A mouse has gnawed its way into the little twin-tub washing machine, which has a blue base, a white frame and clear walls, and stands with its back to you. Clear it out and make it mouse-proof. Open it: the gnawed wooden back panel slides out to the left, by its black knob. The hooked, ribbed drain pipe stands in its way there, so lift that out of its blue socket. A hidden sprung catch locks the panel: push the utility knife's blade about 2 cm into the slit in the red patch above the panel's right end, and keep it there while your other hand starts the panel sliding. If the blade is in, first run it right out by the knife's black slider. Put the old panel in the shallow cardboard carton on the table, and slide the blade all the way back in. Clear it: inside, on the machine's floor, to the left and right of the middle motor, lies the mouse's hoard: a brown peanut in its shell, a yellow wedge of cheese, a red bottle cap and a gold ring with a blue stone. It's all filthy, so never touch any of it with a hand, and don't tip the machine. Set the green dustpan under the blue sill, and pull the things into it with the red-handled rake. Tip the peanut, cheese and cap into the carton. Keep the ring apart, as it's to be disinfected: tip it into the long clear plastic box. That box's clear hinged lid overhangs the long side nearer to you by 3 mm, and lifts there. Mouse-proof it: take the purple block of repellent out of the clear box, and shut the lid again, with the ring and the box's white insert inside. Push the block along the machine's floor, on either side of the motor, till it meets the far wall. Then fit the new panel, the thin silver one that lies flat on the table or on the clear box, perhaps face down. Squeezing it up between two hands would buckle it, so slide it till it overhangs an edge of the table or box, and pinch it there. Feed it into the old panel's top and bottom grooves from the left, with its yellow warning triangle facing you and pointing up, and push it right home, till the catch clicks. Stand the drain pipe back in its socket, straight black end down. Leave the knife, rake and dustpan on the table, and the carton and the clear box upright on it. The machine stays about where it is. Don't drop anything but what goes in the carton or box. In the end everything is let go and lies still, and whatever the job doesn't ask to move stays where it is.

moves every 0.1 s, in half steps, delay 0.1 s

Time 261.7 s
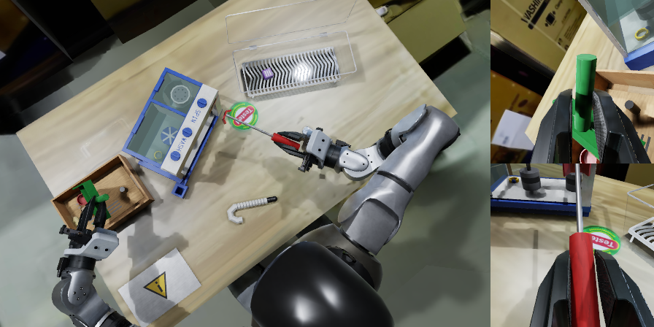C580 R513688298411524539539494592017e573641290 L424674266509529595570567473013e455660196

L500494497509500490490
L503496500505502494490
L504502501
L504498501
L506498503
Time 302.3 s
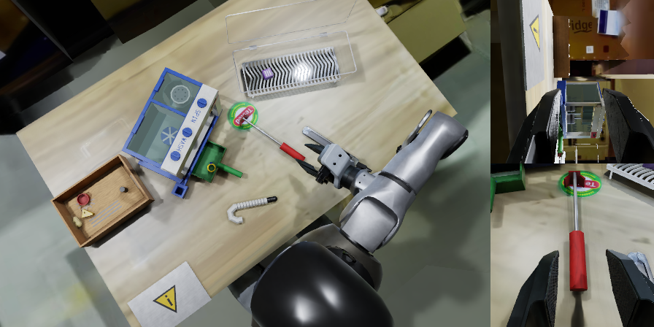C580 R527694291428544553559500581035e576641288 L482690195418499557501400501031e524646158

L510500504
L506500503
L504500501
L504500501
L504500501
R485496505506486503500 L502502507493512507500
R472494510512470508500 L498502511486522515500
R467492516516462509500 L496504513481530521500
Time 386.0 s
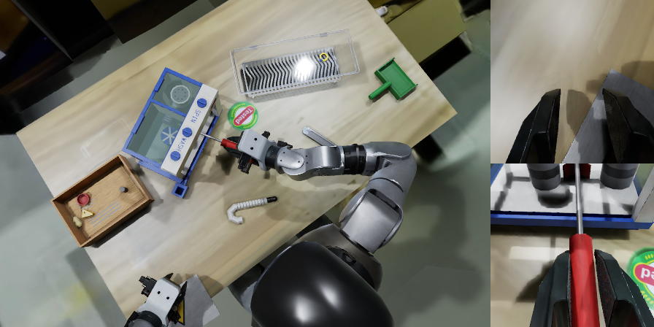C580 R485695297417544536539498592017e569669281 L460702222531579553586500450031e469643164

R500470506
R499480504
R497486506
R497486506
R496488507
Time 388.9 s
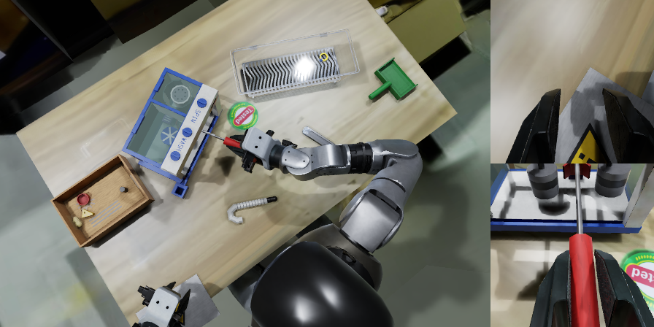C580 R487691296417542536540499592017e571666281 L462696220532577556589495456031e472637162

R517498494 L513486495525470476500
R514496494 L518490492523470475500
R515496492 L517492491524470474500
R515496492 L515494489524468474500
R515496492 L516494488524468474500
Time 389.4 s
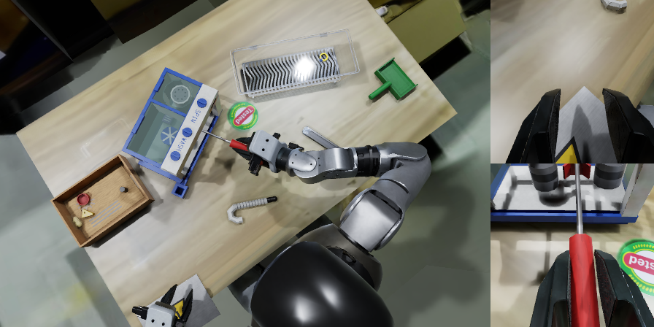C580 R490692295417543537540499591017e574665279 L464693219528560575596487475031e481643156

R512496492 L521496486523468472500
R512496492 L521498486523468472500
R515496492e513480501 L519496488523468472500
R517496491e514478502 L519496485524468471500
R516498488 L519496485524468471500e558522496
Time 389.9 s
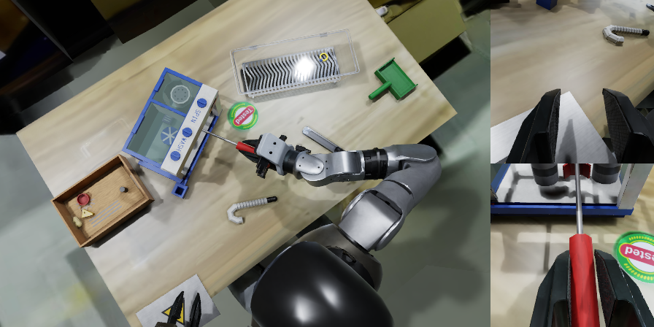C580 R494691294417542537540499591017e578662278 L467692216516540590596471496031e492648153

R518500487 L519498485524466471500e559522498
R518500487 L522498485521468471500
R518498489 L523500483521468471500
R518496489 L522498485524468471500
R519496488 L521498486524468471500
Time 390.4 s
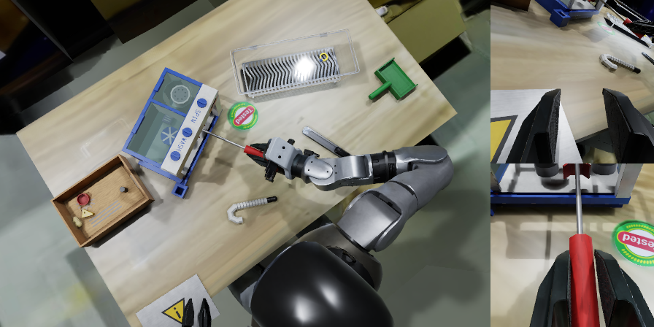C580 R498692292418543537541499591017e581658277 L470692213498522598587452512031e504652153

R519496488 L522498485523468469500
R519496488500498500490e513474498 L521496484523468469500
R519496488e510472501 L521496484523466469500
R521496486 L522498485524466471500
R522500485 L522498485524466471500
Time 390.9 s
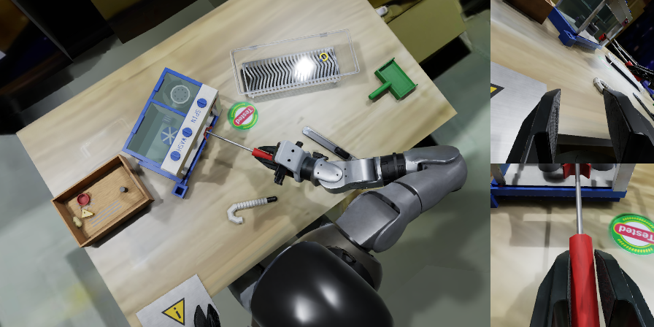C580 R503691290417543537540499592017e584653275 L474691209477508597571433522031e514653155

R525502485 L522500485524468471500
R526500489 L523498483523468469500
R535504494 L523498483524466468500
R540508501501500499490 L523498483524466468500e548492525
R541512503e507468495 L522498485526466469500
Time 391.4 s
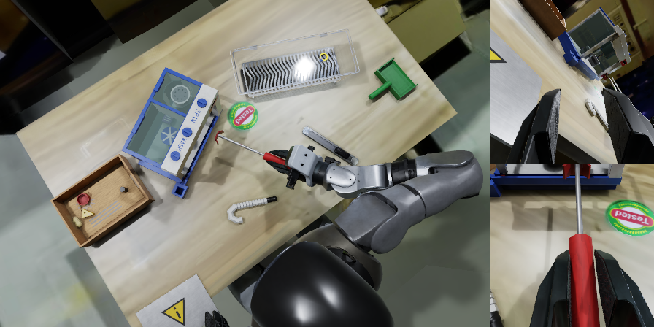C580 R509692288418543537541500591017e587648272 L477691206454498589551417525031e523653159

R540512504501500499490e506470497 L524500486526468469500
R544514502 L524500486526468469500
R548518501498502496490 L525500485526466469500
R545514504 L525498485526466469500
R544514502 L524498486526466469500
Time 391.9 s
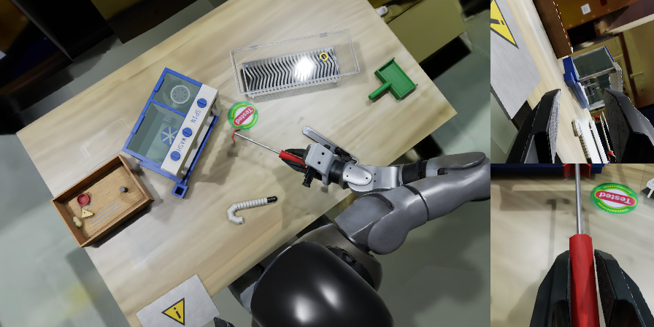C580 R518694289419544539542499591017e589642270 L480691202432495573527406519031e531651164

R544518502500500497490 L524498486527466471500
R544520500 L522498488527466471500
R535526500 L522510488527466471500
R527530497 L522524488527468471500
R517532494 L520544494518478478500
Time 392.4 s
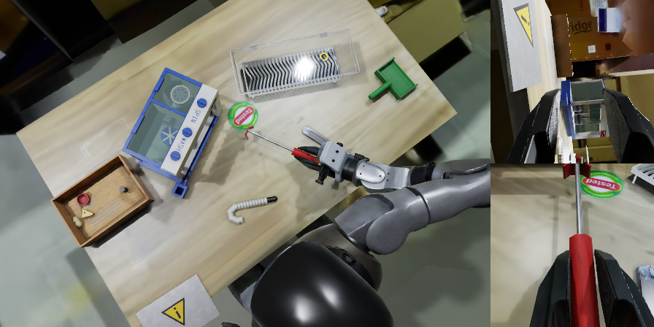C580 R525697291419543540543498590017e590642268 L483692198416498554506400506031e536649169

R512530492 L515550498509490487500e508534524
R509528490 L514548499504496493500e504536522
R509524490 L514530499501500493500
R511522488497498494490 L513524501500502494500
R509520490 L510522504
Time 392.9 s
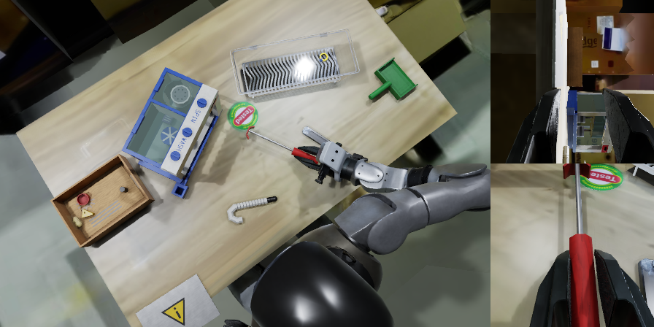C580 R526700292419542540543498590017e590645267 L484700197412500547500400500031e537655172

R509520490 L509524505
R509518490 L510522504500500497500
R511518488 L511516502
R509516490 L511514502
R509516490 L511512502e508508515
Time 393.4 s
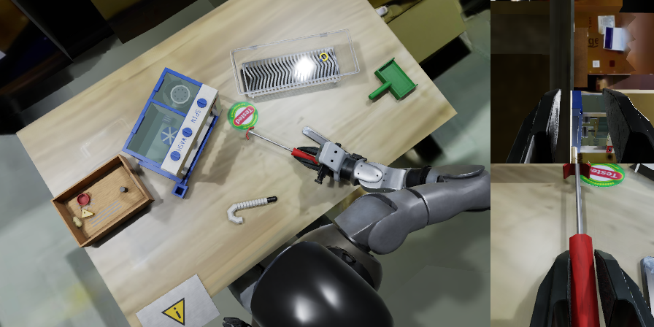C580 R526701292418542539542498591017e590647266 L483704197412500548500400500031e535659173

R509516490 L510512504e506508517
R509516490 L512512505
R509516490 L512510505
R509514490 L514506505
R511514488 L514504505
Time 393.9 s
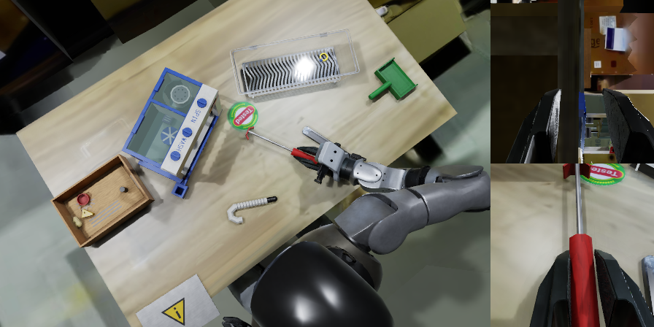C580 R526702292418542539542498591017e590647266 L482707197412500547500400501031e535661174

R509512487 L513502507
R508512488 L512502505
R508512488 L512500505
R508512488 L513500507
R509510490 L513500507
R509510490 L513500507
R509510490 L513500507
R509510490 L513500507
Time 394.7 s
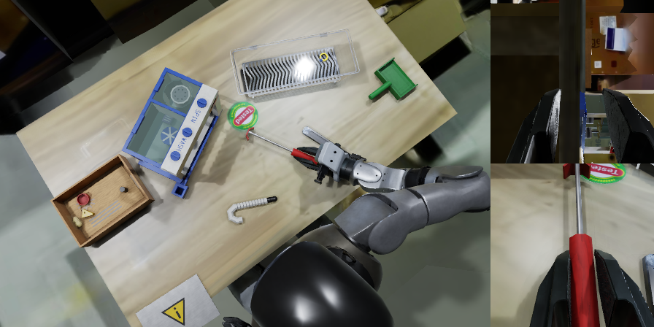C580 R526702292419543539542498591017e590647266 L483707197412500547500400501031e535662174

R509510490 L510500507
R509510490 L504500504
R509510490
R509510490
R508510491
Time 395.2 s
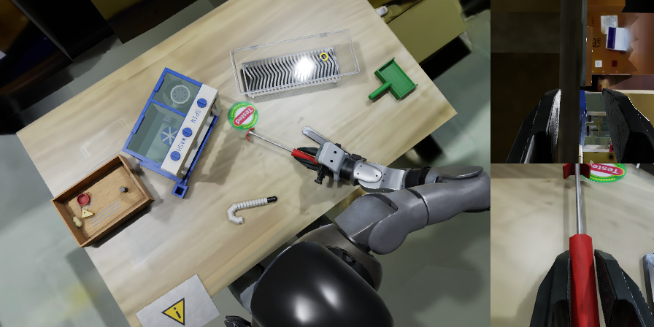C580 R526703292419543539542498591017e590647266 L484707197412501548499400500031e535661175

R505506494
R503504497
R501502496
hold
hold
hold
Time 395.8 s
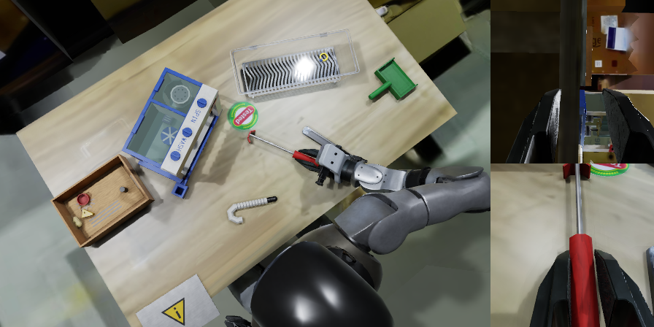C580 R527704291419544538542498591017e590647266 L484707197412501548499400500031e535661174

hold
R501500499500500500520 L487498505500504503500
R501500499500500500520 L475494510500510503500
R500500500500500500515 L467494516500512500500
L465496517500510500500
R514484494 L465498517
R525472488 L469498513500502503500
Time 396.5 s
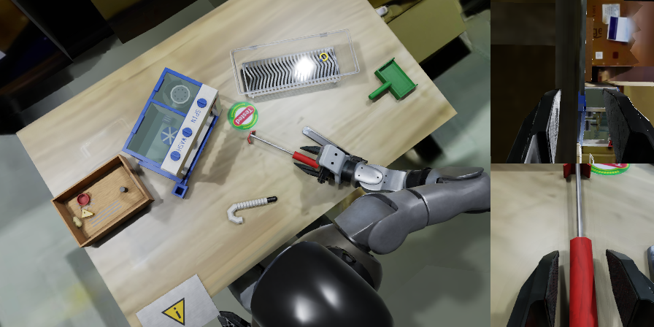C580 R527704290419545538542498591035e590647266 L479706201416501554499400500031e534662173

R525464488 L475498510
R508468497503500506500 L482498505
R506474500 L489498500
R508476500 L491498498
R510476498 L493498496
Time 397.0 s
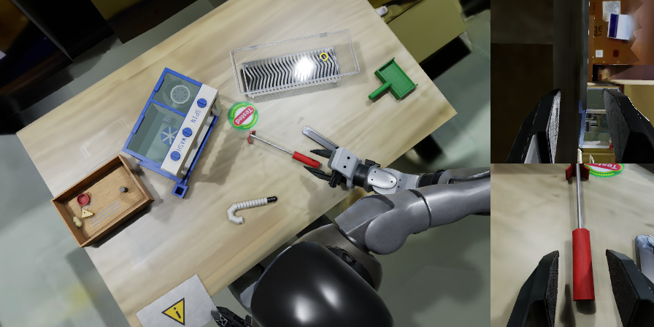C580 R532699287419545538542499591035e591640265 L476706203416501555499400500031e533663173

R506478500 L493498496
R504482501 L493498496
R504486501 L494498497
R504488501 L494498497
R503488500 L494498497
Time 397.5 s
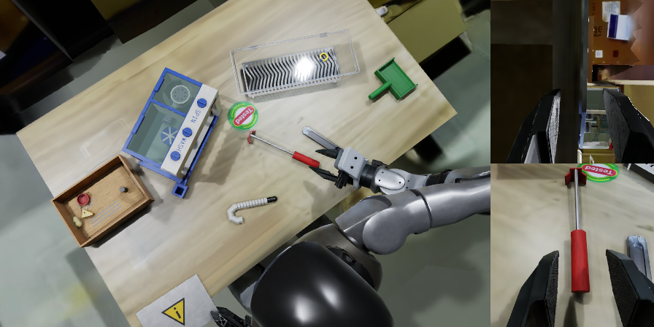C580 R534695287419545538542499591035e591636265 L476706203416501555499400500031e532663173

R504488498 L494498497
R503490500 L496498499
R501494501 L496498499
R499496501 L496498499
L496498499
